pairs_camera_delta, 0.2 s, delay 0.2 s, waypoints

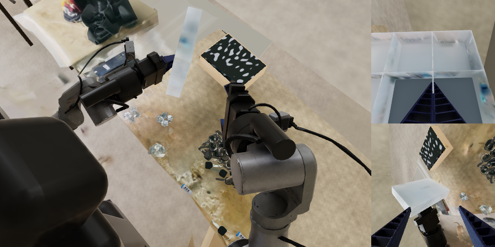R 97 -46 730, -8 -43 90, -5 90 42, 86. L -12 -199 875, 79 -53 31, 16 -31 -94, 2. Camera 958, 0 -35 -94

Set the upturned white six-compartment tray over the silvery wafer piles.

R: position x=-28 y=-25 z=+3 rotation rx=+1.3 ry=-7.2 rz=+7.2 grip=-1 | L: position x=-1 y=-1 z=+3 rotation rx=-39.8 ry=+26.4 rz=-15.8 grip=-2
